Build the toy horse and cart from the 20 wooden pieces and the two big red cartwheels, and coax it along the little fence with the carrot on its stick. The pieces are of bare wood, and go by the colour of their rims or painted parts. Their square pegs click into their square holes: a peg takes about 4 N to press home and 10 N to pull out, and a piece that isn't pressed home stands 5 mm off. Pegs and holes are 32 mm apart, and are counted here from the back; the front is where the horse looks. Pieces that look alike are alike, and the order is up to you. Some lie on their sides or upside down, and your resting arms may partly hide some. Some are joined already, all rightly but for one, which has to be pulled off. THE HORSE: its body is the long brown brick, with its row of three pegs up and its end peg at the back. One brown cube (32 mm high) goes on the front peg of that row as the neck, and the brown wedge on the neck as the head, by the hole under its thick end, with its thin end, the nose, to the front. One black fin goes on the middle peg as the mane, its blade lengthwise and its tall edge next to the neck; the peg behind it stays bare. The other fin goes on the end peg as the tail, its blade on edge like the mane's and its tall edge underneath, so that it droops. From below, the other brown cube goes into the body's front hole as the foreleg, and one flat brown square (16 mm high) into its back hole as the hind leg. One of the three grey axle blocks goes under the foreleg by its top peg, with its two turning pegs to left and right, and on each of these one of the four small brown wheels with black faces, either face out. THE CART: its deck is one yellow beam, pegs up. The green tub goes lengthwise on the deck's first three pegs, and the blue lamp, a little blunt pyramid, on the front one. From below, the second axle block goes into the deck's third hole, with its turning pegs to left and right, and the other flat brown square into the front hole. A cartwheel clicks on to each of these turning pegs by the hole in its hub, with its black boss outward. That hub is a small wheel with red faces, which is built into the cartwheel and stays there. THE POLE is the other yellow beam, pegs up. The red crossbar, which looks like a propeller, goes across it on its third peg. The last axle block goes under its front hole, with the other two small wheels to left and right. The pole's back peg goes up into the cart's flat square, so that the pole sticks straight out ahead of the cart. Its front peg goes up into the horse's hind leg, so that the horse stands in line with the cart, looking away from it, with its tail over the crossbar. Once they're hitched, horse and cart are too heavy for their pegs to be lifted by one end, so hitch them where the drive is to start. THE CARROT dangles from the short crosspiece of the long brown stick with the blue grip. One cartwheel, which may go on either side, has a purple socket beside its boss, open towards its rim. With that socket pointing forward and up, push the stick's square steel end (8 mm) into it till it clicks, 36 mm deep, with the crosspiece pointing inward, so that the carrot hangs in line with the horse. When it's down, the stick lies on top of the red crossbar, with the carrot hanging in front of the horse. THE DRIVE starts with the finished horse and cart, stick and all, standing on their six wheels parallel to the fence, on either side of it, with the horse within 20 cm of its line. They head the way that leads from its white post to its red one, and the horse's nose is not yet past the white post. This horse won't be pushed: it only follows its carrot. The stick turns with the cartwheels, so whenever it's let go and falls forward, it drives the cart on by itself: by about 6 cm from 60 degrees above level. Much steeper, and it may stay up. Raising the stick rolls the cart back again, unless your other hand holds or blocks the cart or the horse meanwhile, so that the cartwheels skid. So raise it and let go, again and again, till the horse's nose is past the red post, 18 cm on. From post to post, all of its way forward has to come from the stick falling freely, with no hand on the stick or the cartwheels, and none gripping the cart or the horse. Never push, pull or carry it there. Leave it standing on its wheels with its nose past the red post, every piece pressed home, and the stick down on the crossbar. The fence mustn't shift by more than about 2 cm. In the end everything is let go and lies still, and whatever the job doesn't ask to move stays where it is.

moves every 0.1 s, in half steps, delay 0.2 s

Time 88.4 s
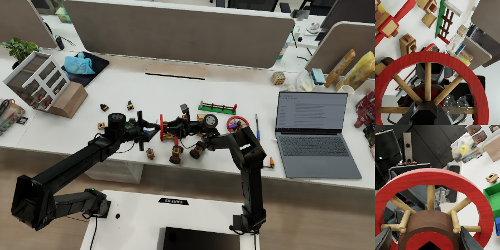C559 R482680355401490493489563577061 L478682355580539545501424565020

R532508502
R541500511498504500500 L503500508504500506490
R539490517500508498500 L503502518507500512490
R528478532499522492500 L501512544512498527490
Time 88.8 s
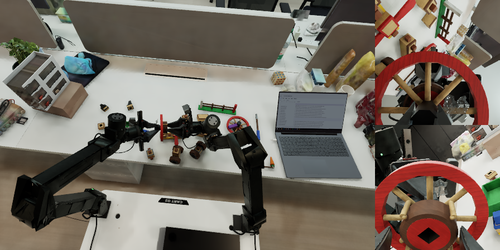C559 R487681356401491495490563577061 L478683355580539545501424565020

R519472547501536484500 L500520562517498541490
R527486548502548468500 L497534574522500557490
R543504541501552456500 L495542579523504567490
R561528512502544442500 L491546575521508573490
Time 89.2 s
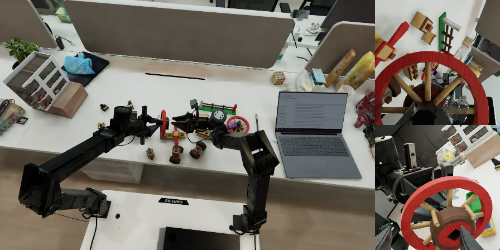C559 R493674363402503518516561577061 L479687368567555550523421557020

R573546489501536434500 L487548567519512575490
R576552463499522434500 L484548557515516575490
R573552451498514438500 L482548551513518575490
R553542458497506456500 L479546546509522574490
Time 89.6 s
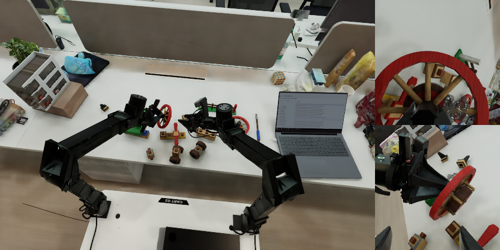C559 R506678361416538539554545571061 L478695382542575552561435545020

R536530469496502472500 L477544542507524574490
R517520485497500486500 L474540536503526574490
R506510494498500494500 L476538530501528574490
R502506498 L475530522498526564490
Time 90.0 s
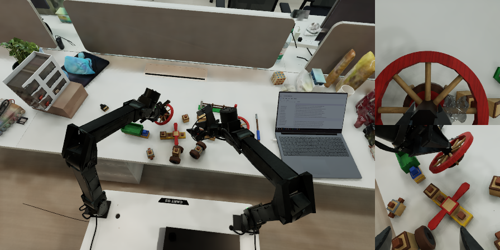C559 R512682356424551540562537570061 L476702389519584550586461533020

R500504498 L475524516498524558490
L477522510499516542490
L482526505500510530490
L486528501499504518490
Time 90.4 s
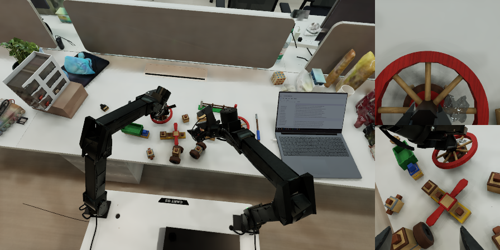C559 R513682355425552540562537569061 L474708394498588548598492519020

L490526501501502512490
L492514501503500508490
L492504501502500506490
L490502499500500506490
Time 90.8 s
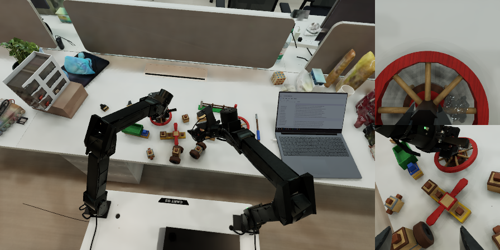C559 R513683355425552540562537569061 L474713394495588548599496516020

L490504497500498506490
L490504497500498506490
L490502497500498506490
L490502497
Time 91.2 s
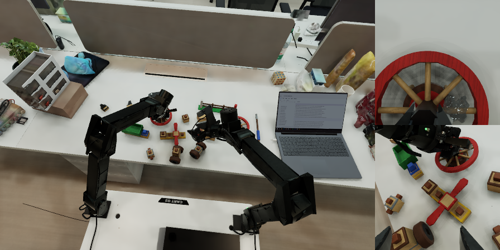C559 R513683355425552540562537569061 L474713394495587548599497516020

L490502497
L490502497
L492502497
L494502496
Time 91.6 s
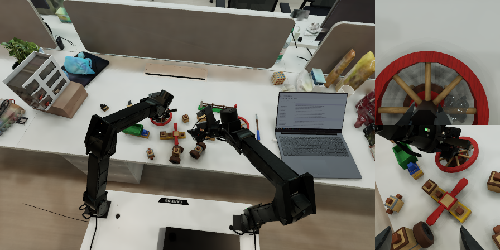C559 R513683355425552540562537569061 L474713394494587549599498516020

L496502496
L498502496
hold
hold
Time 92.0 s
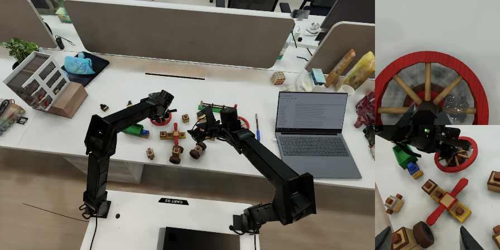C559 R513683355425552540562537569061 L473713394493587549599499516020

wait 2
L500502498498502500516
L500502498498502500516
L502500500498500500512
L509494509
L509494507
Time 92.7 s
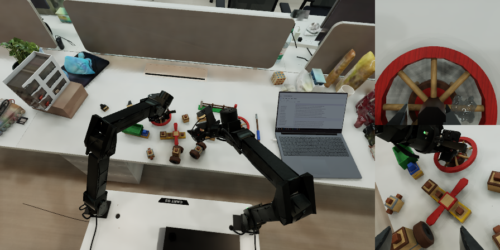C559 R513683355425552540562537569061 L472714393491588547599501517034

L506498506
L506500504
L506484494
L507470485
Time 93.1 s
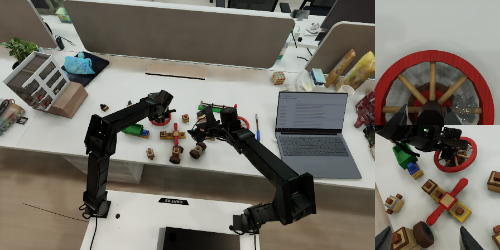C559 R513683355425552540562537569061 L472713393492588547599500517034

L499456484
L489448489504498498500
L462448507504492498520
L438452524504486498520
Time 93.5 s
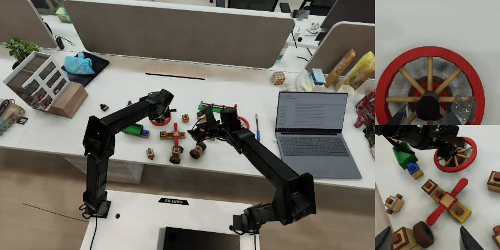C559 R513683355425552540562537569061 L473707391493587548599500516034

L406464539504480498510
L389470544504478498500
L385500542502480498500
L386524540498480500500
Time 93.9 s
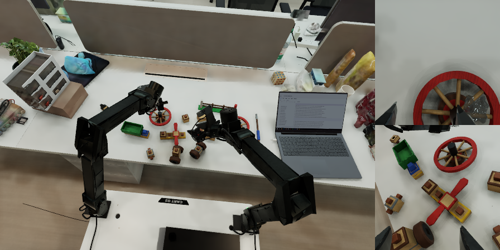C559 R513683355425552540562537569061 L457701398488586549596497528053

L404544531496484500500
L421556521496488500500
L451546511496494500500
L470530508498496500500
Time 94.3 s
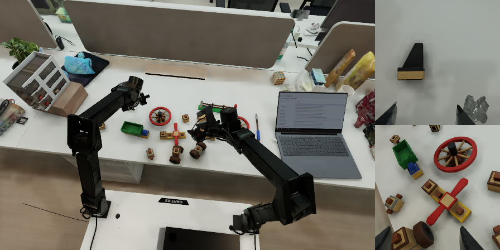C559 R513683355425552540562537569061 L436707404481587546591498541053

L490512505
L498506502
hold
hold
